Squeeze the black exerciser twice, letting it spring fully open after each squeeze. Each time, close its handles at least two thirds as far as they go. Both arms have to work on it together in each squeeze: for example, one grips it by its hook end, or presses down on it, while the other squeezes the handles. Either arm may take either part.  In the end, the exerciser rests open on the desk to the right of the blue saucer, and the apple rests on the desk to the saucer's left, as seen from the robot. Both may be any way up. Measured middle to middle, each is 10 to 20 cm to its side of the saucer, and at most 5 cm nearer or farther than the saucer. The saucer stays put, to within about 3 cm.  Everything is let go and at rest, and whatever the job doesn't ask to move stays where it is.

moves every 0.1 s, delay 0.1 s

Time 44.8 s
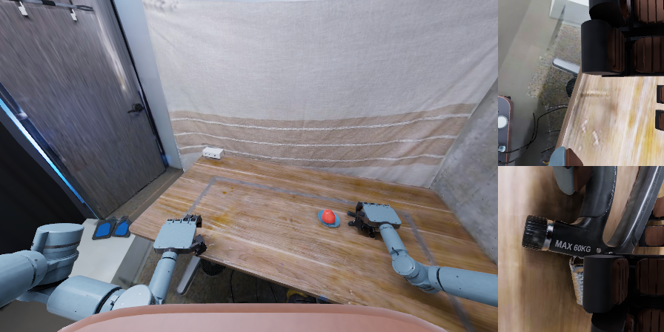C534 R633668372500600500434500424061e647599272 L453648340501600499460501592090e391603294 E500536

R498500496500500500537
R498500495500500500529
R498500496500499500510
hold
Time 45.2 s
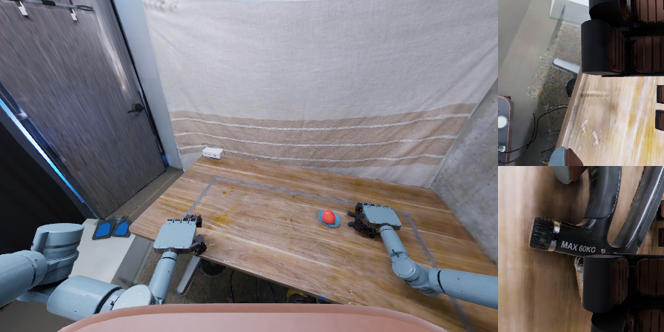C534 R632668371501600500435500424085e647599271 L453648340501600499460501592090e391603294 E500536

R500494500
R500488500
R500490500
R501490500
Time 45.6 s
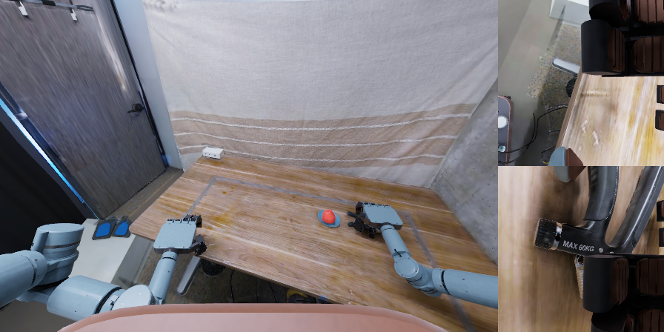C534 R632666370501600499435500424086e649598270 L453648340501600499460501592090e391603294 E500536

R501488500
R501490500
R500490500
R500487500
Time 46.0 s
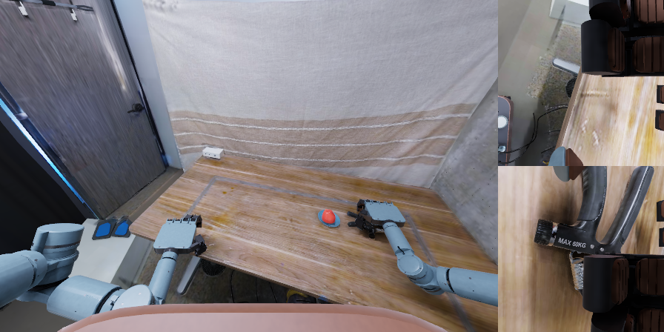C534 R632661370501600499435500424086e651596270 L453648340501600499460501592090e391603294 E500536

R500490500
R500491500
R500488500
R500490501
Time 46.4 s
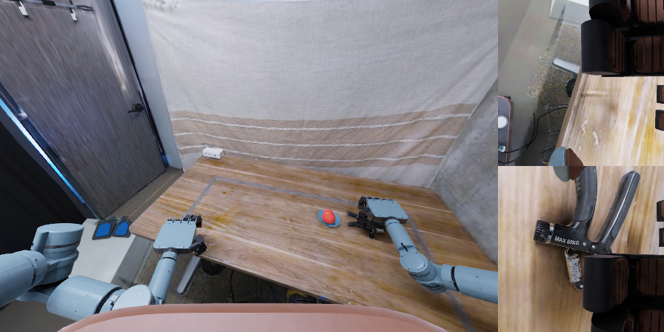C534 R632657370501600499435500424086e652594269 L453648340501600499460501592090e391603294 E500536

R500496501
hold
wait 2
R465498507500492501500e492502509
R400490517500477501500e478505527
